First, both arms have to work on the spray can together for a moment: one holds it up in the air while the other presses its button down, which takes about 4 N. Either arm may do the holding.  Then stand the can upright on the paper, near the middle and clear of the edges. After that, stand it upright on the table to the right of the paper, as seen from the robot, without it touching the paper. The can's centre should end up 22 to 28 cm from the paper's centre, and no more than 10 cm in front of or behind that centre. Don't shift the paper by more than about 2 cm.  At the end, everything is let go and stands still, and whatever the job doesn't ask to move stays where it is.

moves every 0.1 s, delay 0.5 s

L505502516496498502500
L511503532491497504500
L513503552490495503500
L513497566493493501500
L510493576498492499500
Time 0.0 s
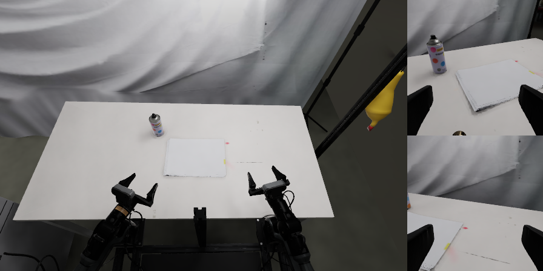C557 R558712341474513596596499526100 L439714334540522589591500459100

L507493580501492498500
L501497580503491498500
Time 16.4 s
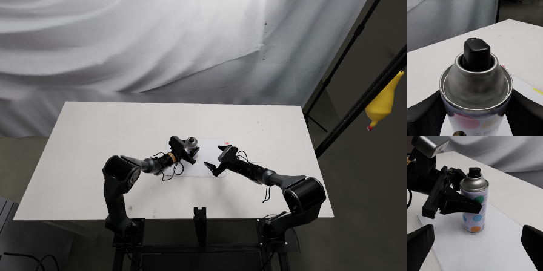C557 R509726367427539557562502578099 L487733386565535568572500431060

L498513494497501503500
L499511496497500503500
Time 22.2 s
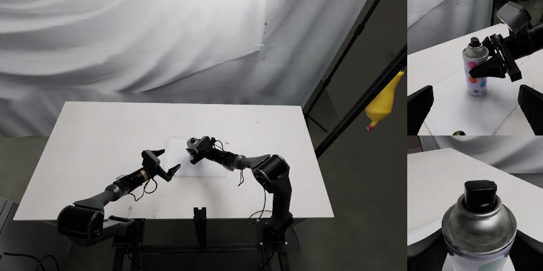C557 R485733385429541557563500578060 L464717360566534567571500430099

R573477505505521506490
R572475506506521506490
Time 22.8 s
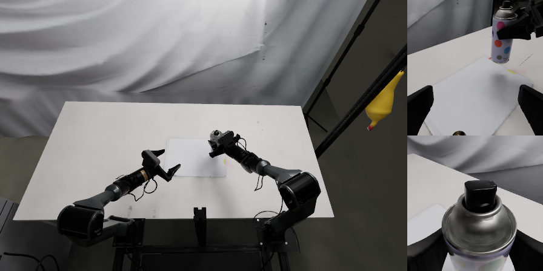C557 R515720386448541575582500558060 L464717360566534567571500430099

R531509506509509505490
R512501507509504504490
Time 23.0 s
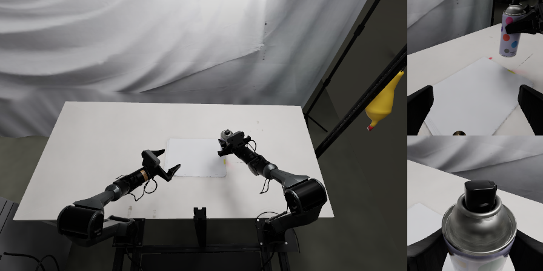C557 R528720387457541580588500547060 L464717360566534567571500430099

R503489506509502504490
R500480507509501504490
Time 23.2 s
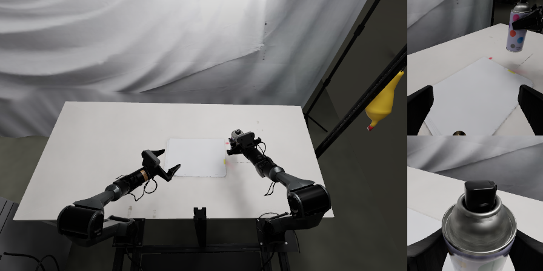C557 R540722387466542584593500537060 L464717360566534567571500430099

R500478507509501504490
R499480506508500504490
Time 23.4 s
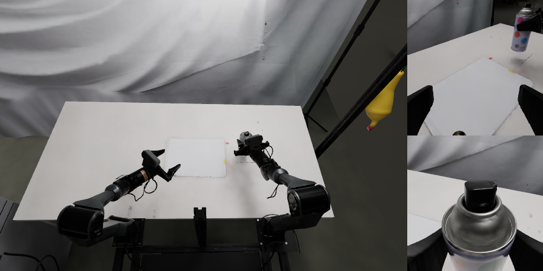C557 R548725387473542587595500530060 L464717360566534567571500430099

R499480506508500504490
R499483505506500503490
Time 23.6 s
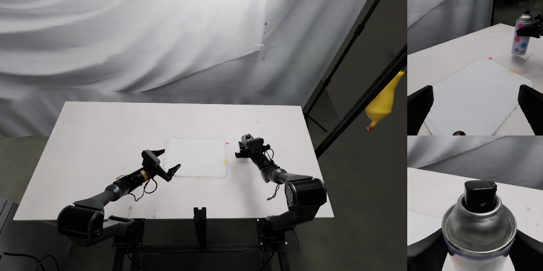C557 R550730387474542587596500528060 L464717360566534567571500430099

R499488503504500502490
R499491502503500501490
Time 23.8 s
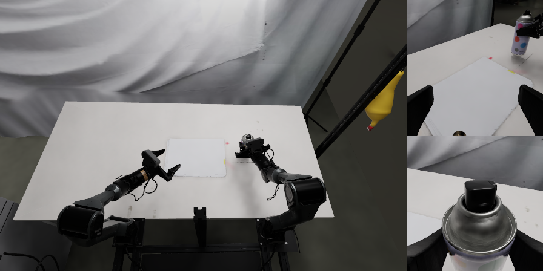C557 R551730387475541588596500528060 L464717360566534567571500430099

R499493502
R499494502
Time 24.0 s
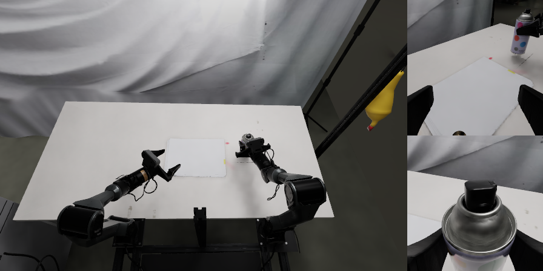C557 R551729388475539589596500527060 L464717360566534567571500430099

R500497501
hold
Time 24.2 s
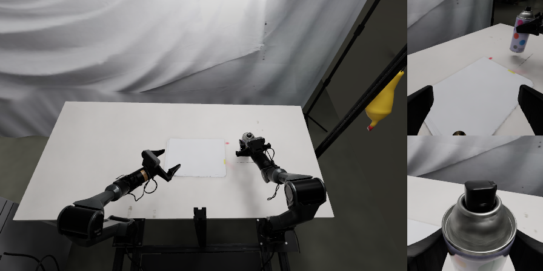C557 R551727388475536590596501527060 L464717360566534567571500430099

hold
hold
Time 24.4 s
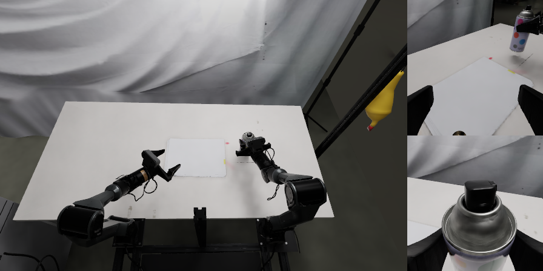C557 R551727388474536590596501527060 L464717360566534567571500430099

R500513500
R500525500
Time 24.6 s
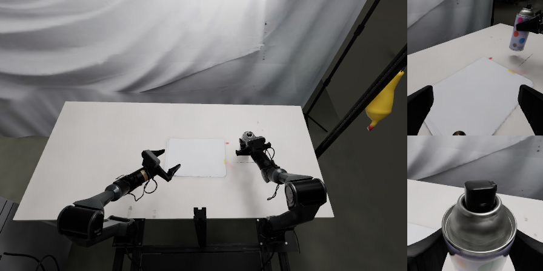C557 R551725389474534590596501527060 L464717360566534567571500430099

R500532499
R501535497
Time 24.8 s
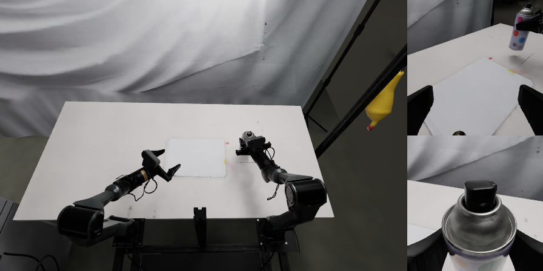C557 R551725389474534590596501527060 L464717360566534567571500430099

R502528497
R502521497
R502518497
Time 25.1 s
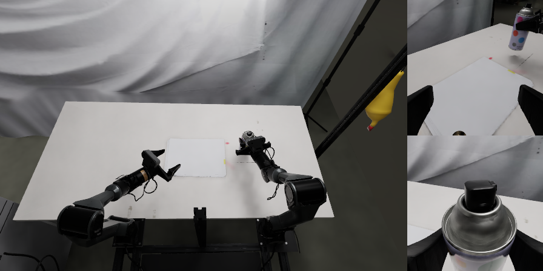C557 R550725389474533591596501527060 L464717360566534567571500430099

R502518497
R502515496
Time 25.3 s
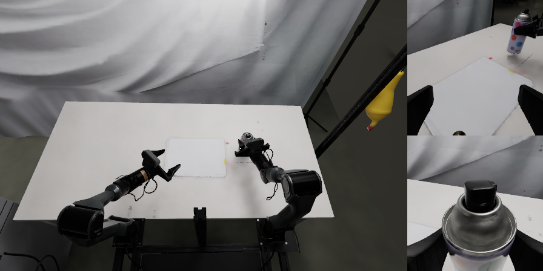C557 R550730390473532591596502528060 L464717360566534567571500430099

R502512496
R503509496497501499540
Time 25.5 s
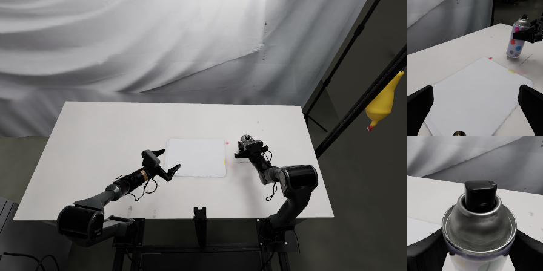C557 R550734390473533591596502528060 L464717360566534567571500430099

R502509496497501499540
R503511495497501499530
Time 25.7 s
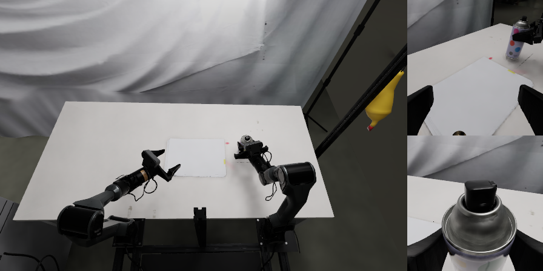C557 R550735390473532591596502528060 L464717360566534567571500430099

R503514495495501499510
R502514494495500499500
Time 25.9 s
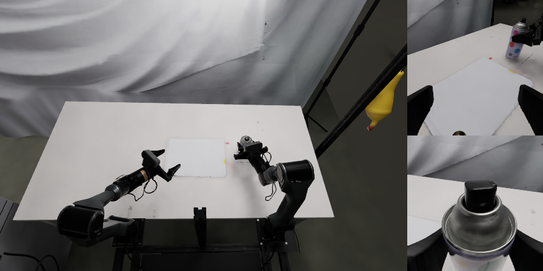C557 R550736390473532591596502528060 L464717360566534567571500430099

R501514494495500499500
R501513495495500499500
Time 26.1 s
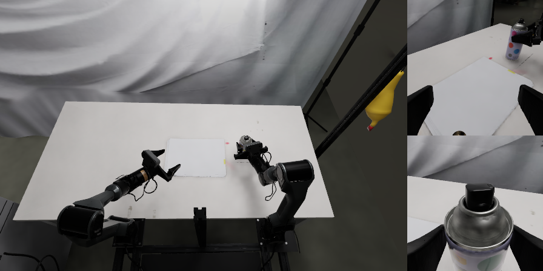C557 R550735390473530591596502528080 L464717360566534567571500430099

R501509497497500499500
R501505498
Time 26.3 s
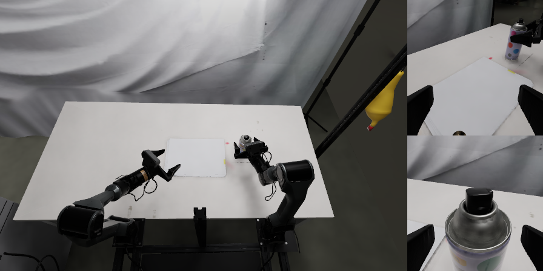C557 R550735391473529592596502527099 L464717360566534567571500430099

hold
hold
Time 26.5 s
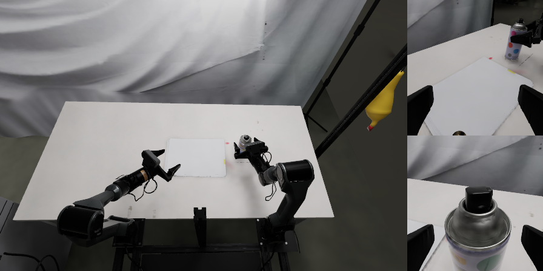C557 R550735390473530592596502527099 L464717360566534567571500430099

hold
hold
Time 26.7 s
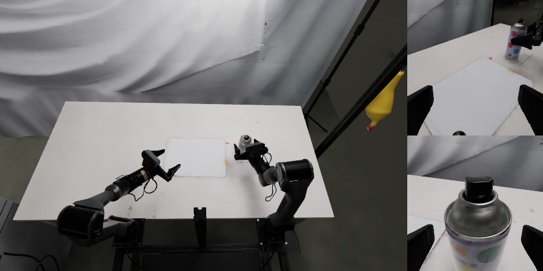C557 R550737389474532591596502527099 L464717360566534567571500430099

hold
hold
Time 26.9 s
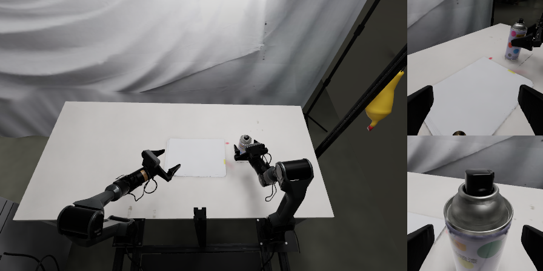C557 R550738389474533591596502527099 L464717360566534567571500430099

hold
hold
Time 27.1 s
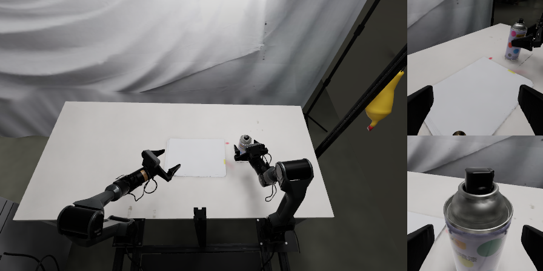C557 R550738389474534590596502527099 L464717360566534567571500430099

R503493488
R506487476
R509479461
R510475452
R508478454
R506483461
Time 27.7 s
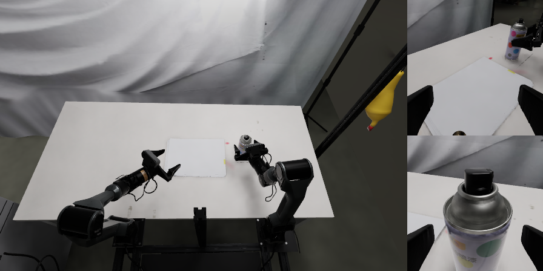C557 R550738389474533591596502527099 L464717360566534567571500430099

R503490477
R501496489
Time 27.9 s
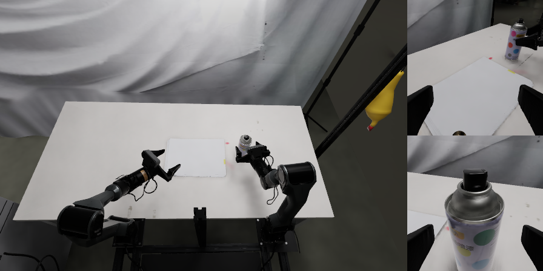C557 R553736384475533591597502526099 L464717360566534567571500430099

R499499496
R499500498
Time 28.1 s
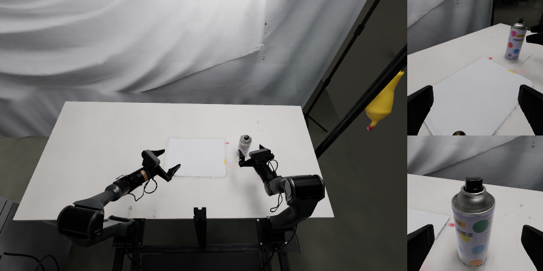C557 R554732378475532591597501526099 L464717360566534567571500430099

hold
hold
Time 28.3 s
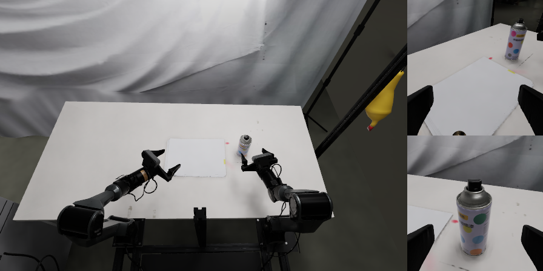C557 R556728371475532591597501526099 L464717360566534567571500430099

hold
hold
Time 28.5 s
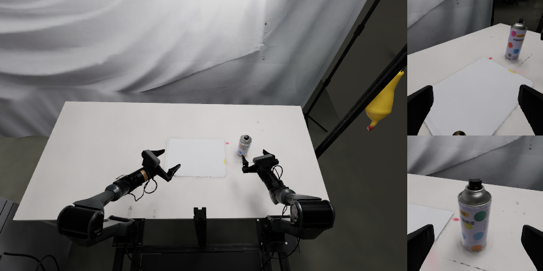C557 R556728369475532591596501526099 L464717360566534567571500430099

hold
hold
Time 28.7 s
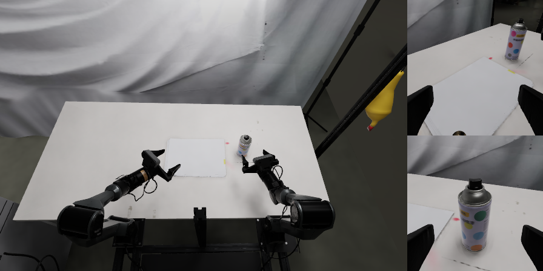C557 R556728369474532591596501527099 L464717360566534567571500430099

hold
hold
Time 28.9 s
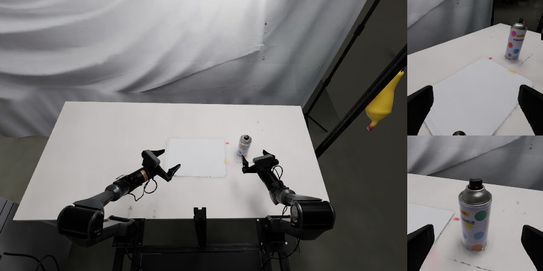C557 R556728369474532591596502527099 L464717360566534567571500430099

hold
hold
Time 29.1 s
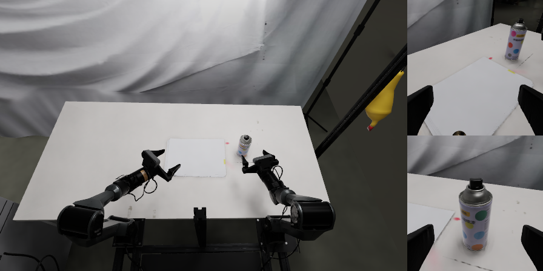C557 R556728369474533591596502527099 L464717360566534567571500430099

hold
hold
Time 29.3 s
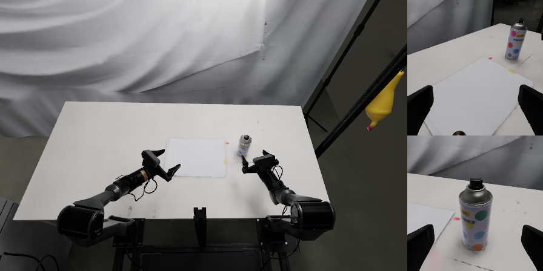C557 R556728369474533591596502527099 L464717360566534567571500430099

hold
hold
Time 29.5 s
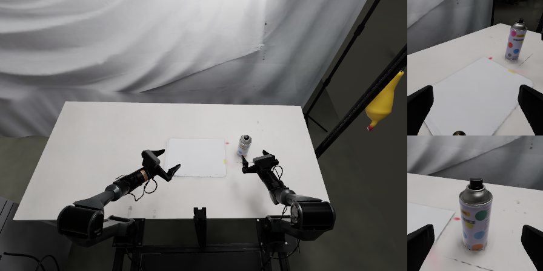C557 R556728369474533591596502527099 L464717360566534567571500430099

hold
hold
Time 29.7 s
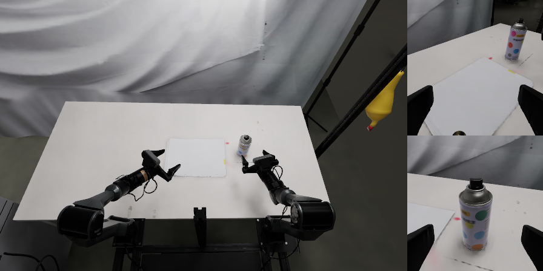C557 R556728369474533591596502527099 L464717360566534567571500430099

hold
hold
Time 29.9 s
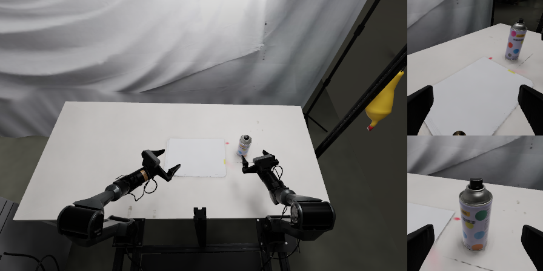C557 R556728369474533591596502527099 L464717360566534567571500430099

done
